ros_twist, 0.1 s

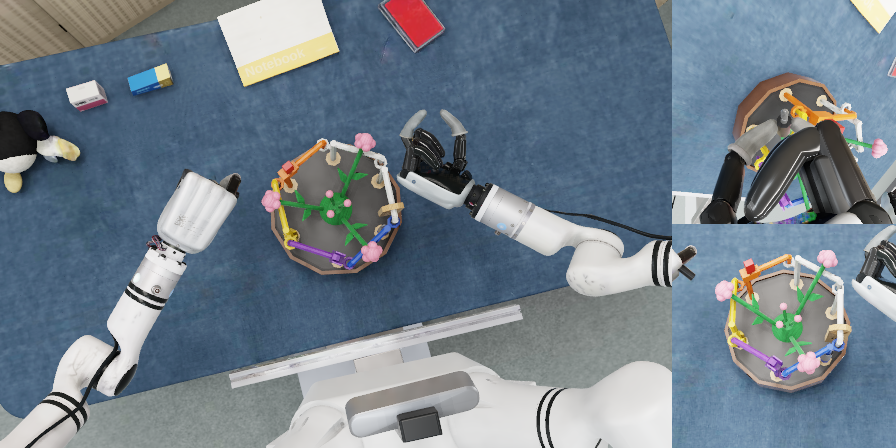R 422 -157 283, 94 -33 3, 31 83 -46, 22, tips -20 102 114, -37 122 138, -30 83 79, -44 83 63, -60 81 54. L 398 187 214, 22 -40 -89, 56 -70 45, 11, tips 15 101 115, 42 113 137, 32 81 77, 43 81 61, 56 86 48. Camera 225 42 1008, 10 -2 -99, -24 -97 0

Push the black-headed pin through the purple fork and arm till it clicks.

right_twist: {linear: {x: 0.005, y: 0.012, z: 0.023}, angular: {x: -0.47, y: -0.31, z: 0.07}}
right_gripper: {position: 0.028}
right_thumb: {thumb_x: 0.000, thumb_y: 0.000, thumb_z: 0.000}
right_index: {index_x: 0.000, index_y: 0.000, index_z: 0.000}
right_middle: {middle_x: 0.000, middle_y: 0.000, middle_z: 0.000}
right_ring: {ring_x: 0.000, ring_y: 0.000, ring_z: 0.000}
right_little: {little_x: 0.000, little_y: 0.000, little_z: 0.000}
left_twist: {linear: {x: 0.057, y: -0.114, z: 0.085}, angular: {x: 0.13, y: -0.52, z: -0.22}}
left_gripper: {position: 0.000}
left_thumb: {thumb_x: 0.000, thumb_y: 0.000, thumb_z: 0.000}
left_index: {index_x: 0.000, index_y: 0.000, index_z: 0.000}
left_middle: {middle_x: 0.000, middle_y: 0.000, middle_z: 0.000}
left_ring: {ring_x: 0.000, ring_y: 0.000, ring_z: 0.000}
left_little: {little_x: 0.000, little_y: 0.000, little_z: 0.000}
